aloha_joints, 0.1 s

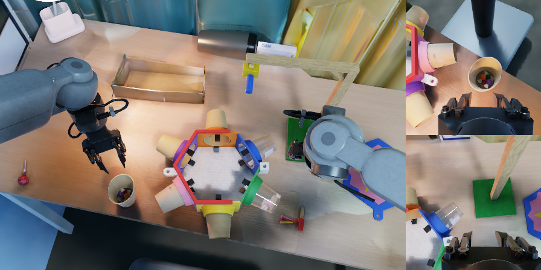R joints 28 40 -77 104 145 -23 61, 515 -187 173, 31 0 -95, -1 -100 0, 45. L joints -32 -42 95 -80 -7 -35 60, 423 267 112, -28 -22 -94, -52 85 -4, 42. Camera 120 -13 1089, 40 7 -91, 18 -98 0
[-0.551, -0.731, 1.656, -1.400, -0.128, -0.620, 1.039, 0.47, 0.486, 0.703, -1.352, 1.811, 2.536, -0.397, 1.069, 0.50]

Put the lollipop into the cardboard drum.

[-0.567, -0.643, 1.672, -1.470, 0.008, -0.613, 0.987, 0.53, 0.486, 0.703, -1.352, 1.811, 2.536, -0.397, 1.069, 0.49]
